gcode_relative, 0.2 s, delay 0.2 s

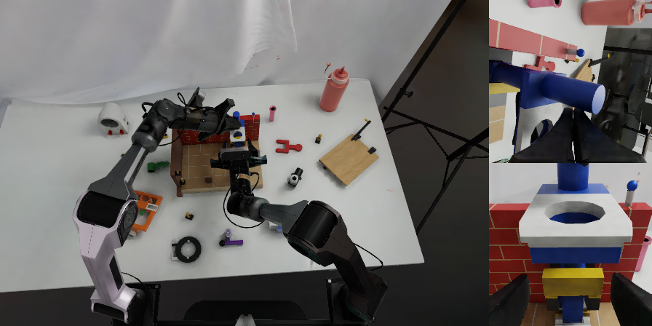R 438 6 131, 97 4 -24, 5 -100 0, 64. L 450 8 225, 24 -78 -58, 18 -56 81, 0. Camera -7 -10 940, 42 0 -91, -3 -100 -1

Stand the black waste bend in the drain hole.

T1 G91 G1 X-12.0 Y-16.1 Z-3.2 A0.0 B2.3 C-2.0 S64.6
T2 G91 G1 X-10.9 Y16.1 Z-1.8 A3.2 B-0.8 C-1.0 S35.0
